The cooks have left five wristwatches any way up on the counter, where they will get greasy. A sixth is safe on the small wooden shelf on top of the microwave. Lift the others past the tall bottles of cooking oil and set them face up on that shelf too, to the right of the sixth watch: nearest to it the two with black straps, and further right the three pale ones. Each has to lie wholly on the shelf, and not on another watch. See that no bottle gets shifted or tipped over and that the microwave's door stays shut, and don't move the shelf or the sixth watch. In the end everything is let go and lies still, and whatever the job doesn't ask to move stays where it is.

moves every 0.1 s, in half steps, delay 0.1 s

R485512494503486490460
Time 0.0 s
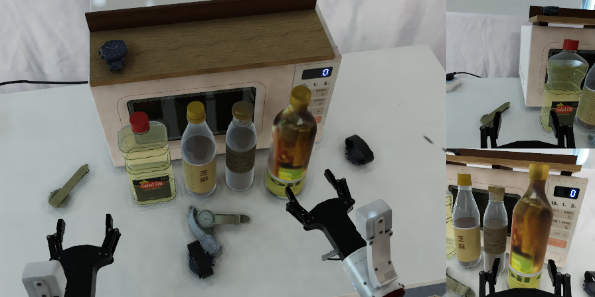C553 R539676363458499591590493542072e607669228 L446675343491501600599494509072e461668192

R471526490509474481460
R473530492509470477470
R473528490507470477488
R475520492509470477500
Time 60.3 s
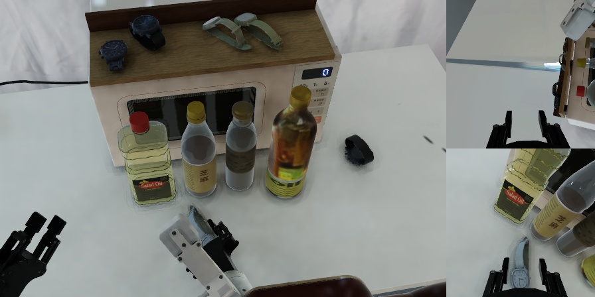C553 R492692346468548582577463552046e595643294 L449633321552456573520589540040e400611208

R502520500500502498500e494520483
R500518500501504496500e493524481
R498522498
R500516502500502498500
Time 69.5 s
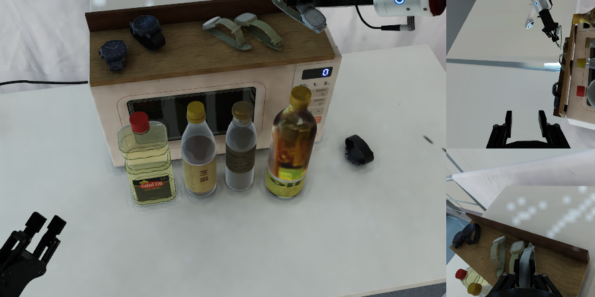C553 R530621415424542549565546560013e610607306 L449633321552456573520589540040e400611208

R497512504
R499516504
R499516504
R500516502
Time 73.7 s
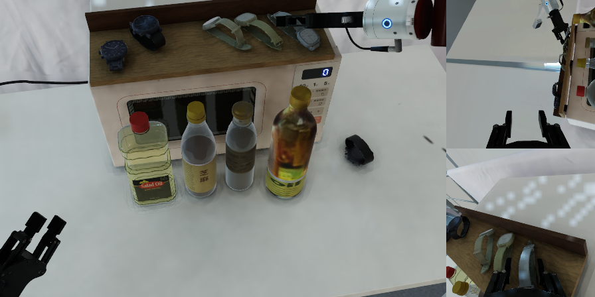C553 R529632417424542549565546561038e609611306 L449633321552456573520589540040e400611208

hold
hold
R506494499
R515486496
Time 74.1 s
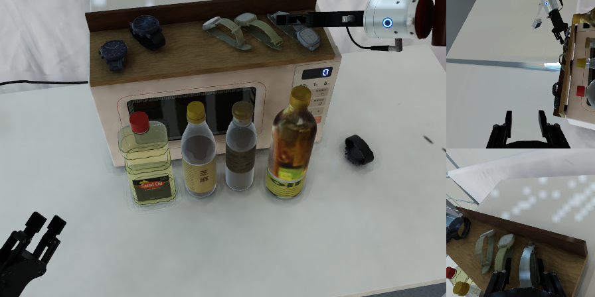C553 R529632417424541549564546561038e609611306 L449633321552456573520589540040e400611208

R527474492
R534464489
R552478487499502492500
R566496487498504484500
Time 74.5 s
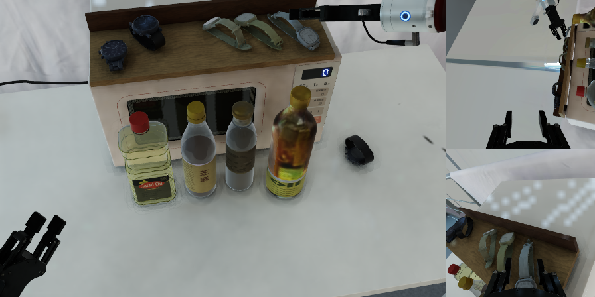C553 R535628415424543549565546560038e614610304 L449633321552456573520589540040e400611208

R566502489500504484500
R562514489500502486500
R562528489498502486500
R566534489498504486500
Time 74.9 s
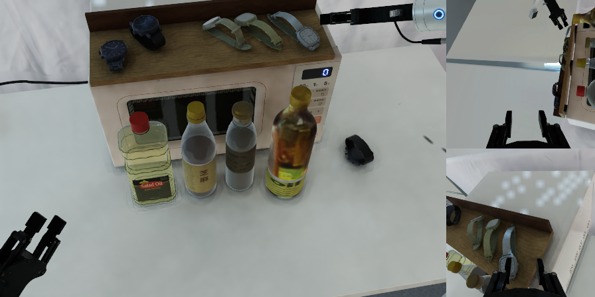C553 R550630413431551551572538558038e622608301 L449633321552456573520589540040e400611208

R540522492499502490500
R538530489497502490500
R547538484498504488500
R561548484498506486500
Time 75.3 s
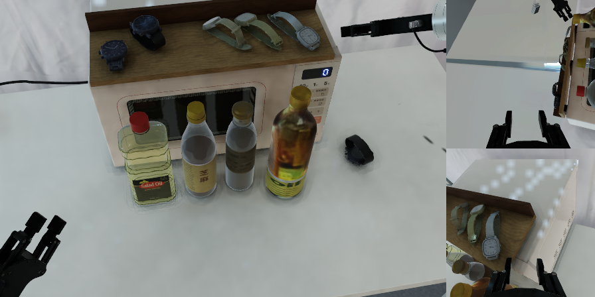C553 R558634411436556552575534557038e626608298 L449633321552456573520589540040e400611208

R534532487499502492500
R527538484499504492500
R532550476500506488500e534504475
R539560469498506486500e537504469
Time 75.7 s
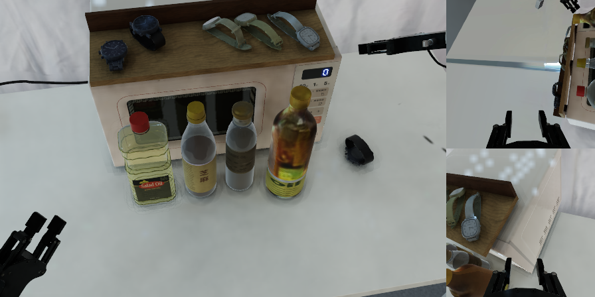C553 R567643408443561555580528553038e633610293 L449633321552456573520589540040e400611208

R533566468498506484500
R519570468498506486500
R513572465496506485500
R507544477497502492500
